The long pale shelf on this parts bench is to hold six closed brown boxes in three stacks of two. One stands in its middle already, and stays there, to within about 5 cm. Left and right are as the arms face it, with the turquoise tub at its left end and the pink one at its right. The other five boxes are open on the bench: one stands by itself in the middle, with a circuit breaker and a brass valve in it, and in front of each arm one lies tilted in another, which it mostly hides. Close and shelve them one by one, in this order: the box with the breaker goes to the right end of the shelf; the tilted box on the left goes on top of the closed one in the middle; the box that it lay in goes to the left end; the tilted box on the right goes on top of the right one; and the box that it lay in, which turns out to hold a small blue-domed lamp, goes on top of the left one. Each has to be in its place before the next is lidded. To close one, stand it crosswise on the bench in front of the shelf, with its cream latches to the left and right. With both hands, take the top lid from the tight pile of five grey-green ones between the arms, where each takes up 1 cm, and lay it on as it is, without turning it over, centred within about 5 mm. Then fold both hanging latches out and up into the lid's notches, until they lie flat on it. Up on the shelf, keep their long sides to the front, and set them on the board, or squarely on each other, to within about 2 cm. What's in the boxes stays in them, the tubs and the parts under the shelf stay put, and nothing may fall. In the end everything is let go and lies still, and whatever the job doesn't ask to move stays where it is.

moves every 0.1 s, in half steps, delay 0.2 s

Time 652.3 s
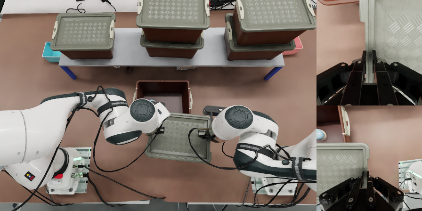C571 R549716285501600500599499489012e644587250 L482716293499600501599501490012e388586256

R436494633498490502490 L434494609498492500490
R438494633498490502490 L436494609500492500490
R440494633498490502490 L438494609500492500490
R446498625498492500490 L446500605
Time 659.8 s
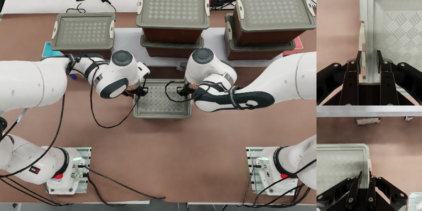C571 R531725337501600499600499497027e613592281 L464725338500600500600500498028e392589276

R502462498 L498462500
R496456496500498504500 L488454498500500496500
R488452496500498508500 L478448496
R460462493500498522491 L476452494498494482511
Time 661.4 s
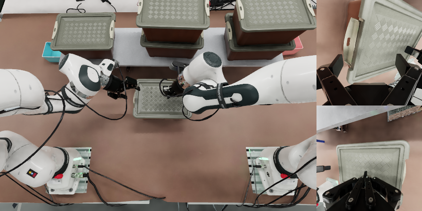C571 R505722336462592500592538499000e608594283 L463718339562578497576440524089e383586267

R496502508500502506500 L494578496532524479500
R496500506500502506500 L498570498524516484500
R498504506 L502558502516508488500
R500504504 L510542508510502492500
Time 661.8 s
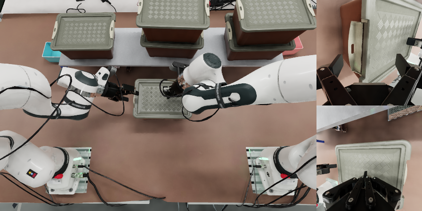C571 R504723337461592500592539499000e607595284 L463726337573568500568427505089e386587274

R500504502 L516532510506498492500
L522522510504498494500
L528518507
L530512505
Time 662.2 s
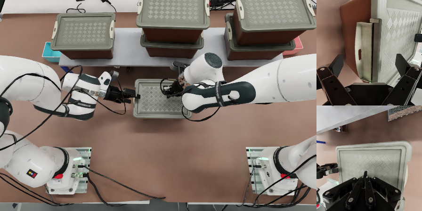C571 R504724337459591500591541498000e607595285 L465732337576565500565424500089e390590281

L534510501
L532508497
L528510497504496502500
L522512498506496504500
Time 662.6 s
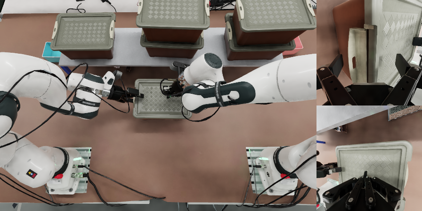C571 R504724337459591500591541498000e607595285 L470733338577563499563423500089e393591284

L518514498506496504500
L510514498506498506500
L502512498504498506500
L496512500504496504500
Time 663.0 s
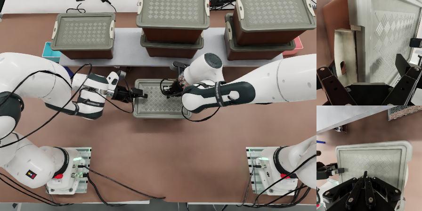C571 R504724337459591500591541498000e607595285 L475733338578563500563422500089e395592285

L496510500504496504500
L494508498504496504500
L494508498504496504500
L494508496
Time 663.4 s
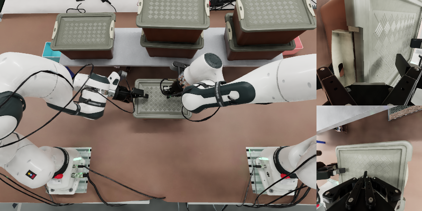C571 R504724337459591500591541498000e607595285 L475734338578563500563422499089e395592286

L496506496
L496504496
L496502496
L496500498
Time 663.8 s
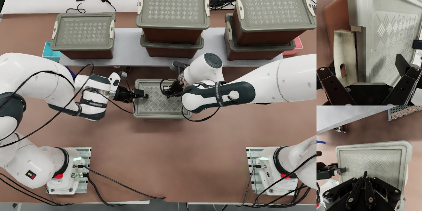C571 R504724337459591500591541498000e607595285 L475735338577564502564423499089e396592286

L496500498
L498498498
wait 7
R502506498 L498488498
R502512498 L498480498
R502516498 L496474498
R502522498 L492470498
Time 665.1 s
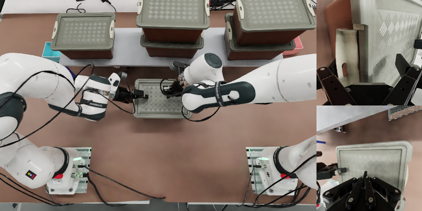C571 R504724337459591500591541498000e607595285 L475735338576564502564424499089e396592286

R502524498 L486468498
R502526498 L480468496
R502524498 L478466496
R500520498 L478462500
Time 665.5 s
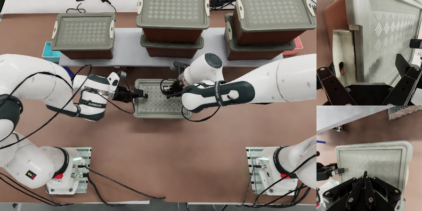C571 R504725337459591500591541499000e607595285 L474733338577564503564423498089e394591284

R500516498 L478458502
R500514498 L478456502
R500514498 L480456502
R500514498 L482456502
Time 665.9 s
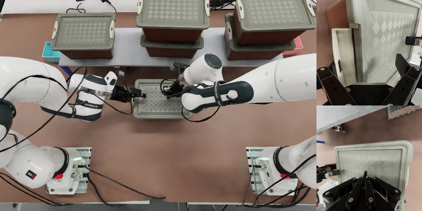C571 R504726337459591500591541498000e606596286 L472730338576565503565424498089e392590281

R500512496 L490454502
R502512496 L496450502
R502512496 L504448502
R502512496 L510446502
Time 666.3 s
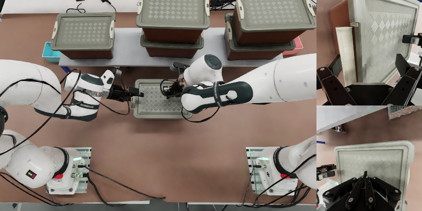C571 R504726338459591501591541499000e606596286 L469727338576565503565424499089e389588277

R502504496 L514446500
R502498496 L516448500
R502482496 L512446496498502502500
R502468496 L506446494498502508500
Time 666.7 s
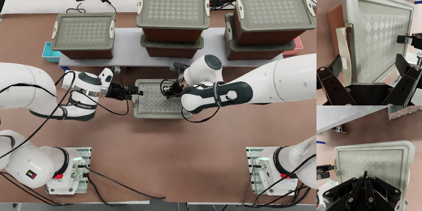C571 R504726338459591501591541499000e606596286 L469723338576565503565424499089e387587274

R528444495494498502516 L500448492498502520492
R552420495492496506516 L494448490497502528492
R586414498490500516540 L494456486497502538475
R614418498490504522528 L492466486497502544482
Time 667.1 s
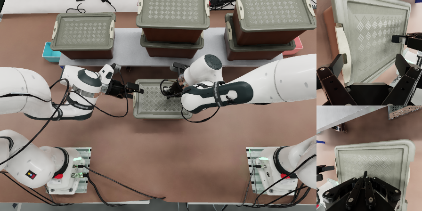C571 R504725337458591499591542498006e608595285 L470717338572569502569428499085e384586269

R638442495489508528540 L520482488497502542462
R648464489489512532540 L546496495497500536477
R630488486493510534540 L582512503499498528460
R608502488499508534535 L606522514500498524474
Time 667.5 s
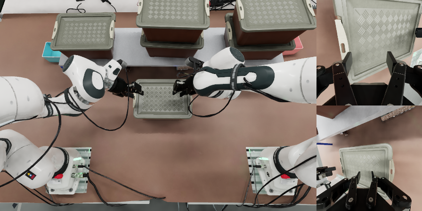C571 R518718338447585495585552492047e616590279 L470713335556583499583444498054e382586263

R566518491507500532521 L616536520500498520460
R532530495513494530508 L616546524498498518473
R506536500516492526500 L590552526498498512481
R492542506516492524500 L566554523498498508500
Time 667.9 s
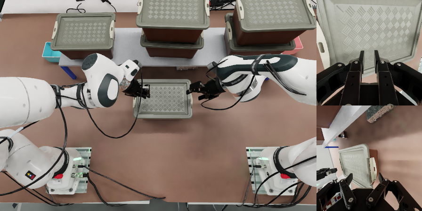C571 R534723336434575498575565489088e622588275 L482714334545589500589455497012e388587266

R482536512512494520500 L540552521
R478528516506496518500 L524548516
R470514521504498516500 L518534512
R464504525502500514500 L516520510
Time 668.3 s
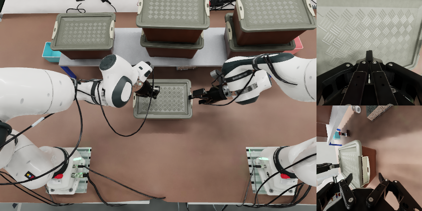C571 R536732334428569501569572497088e619590281 L489721336541591499591459498001e395589275

R453494527502500512500 L516510510
R449488527502500510500 L516504510
R446484523502500510500 L516504510
R444482519502500508500 L514504508
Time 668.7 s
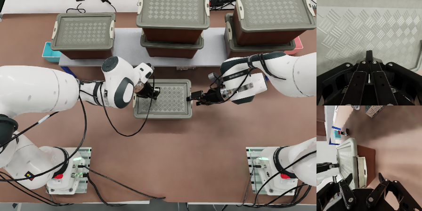C571 R533736334426567500567574498088e616593286 L490723336541591499591459498001e397590278

R446482515502500506500 L510506506
R448482513502500506500 L506506504
R454482515 L502504502
R458484515
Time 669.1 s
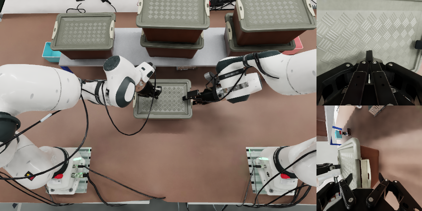C571 R528737335425566500566575498088e614594289 L491724337541591499591459498001e398591279

R466484517
R474482516 L498496498
R478482516 L498496498
R482480516 L498496498
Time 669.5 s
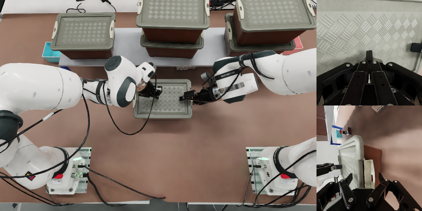C571 R524737335424565500565576497088e612595290 L492724337541591499591459498001e399591280

R482480516 L498496498
R482480516 L498496498
R484482514 L498496498
R490488508 L498496498
